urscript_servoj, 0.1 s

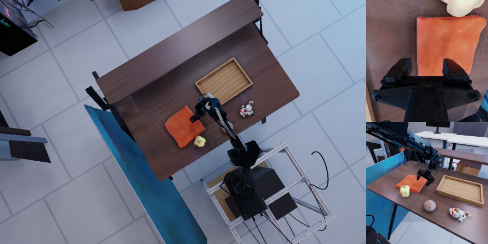R joints -4 26 4 26 68 -28, 354 39 37, -8 41 -91, -19 89 42, 49. Camera 239 168 1171, 11 -5 -99, -45 -90 0
servoj([-0.0775, 0.4473, 0.0717, 0.4505, 1.1949, -0.4937])
rq_move(0)

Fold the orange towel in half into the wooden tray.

servoj([-0.0735, 0.4644, 0.0825, 0.4518, 1.1711, -0.4973])
